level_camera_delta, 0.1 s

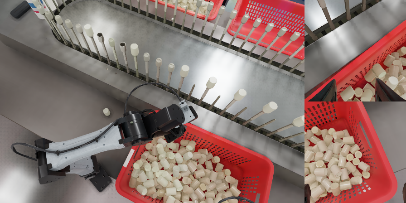R 287 630 -131, 35 87 35, 68 2 -73, 98. L 104 675 198, 61 73 32, 47 0 -88, 42. Camera 937, 0 92 38, 100 0 0

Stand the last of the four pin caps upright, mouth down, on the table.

R500500500 L478496534505490497501
